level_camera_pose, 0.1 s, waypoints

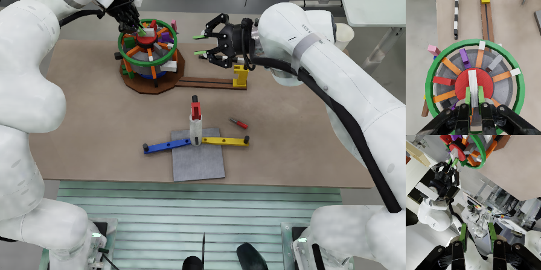R -1 681 600, -85 46 25, 10 61 -78, 31. L -196 837 796, 53 85 -3, -6 0 -100, 13. Camera 1036, 1 90 44, 100 -1 0
R500670400415546525510561422031 L451709449553585497494500400013

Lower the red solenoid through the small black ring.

R499670400415546525510561422031 L451709449553585498495501400000
